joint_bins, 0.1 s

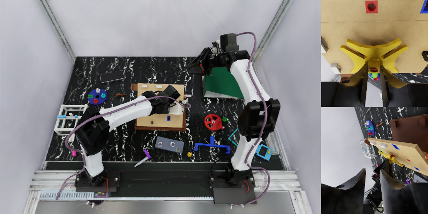R joints 7 109 105 -46 -42 51, 436 -116 280, 41 72 -56, -25 -50 -83, 24. L joints -51 105 82 -42 -25 48, 333 52 138, 57 -2 -82, -82 5 -57, 20. Camera -178 10 968, 51 1 -86, 0 -100 -1

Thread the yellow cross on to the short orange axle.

128 128 128 128 128 128 71 129 129 127 130 128 129 0
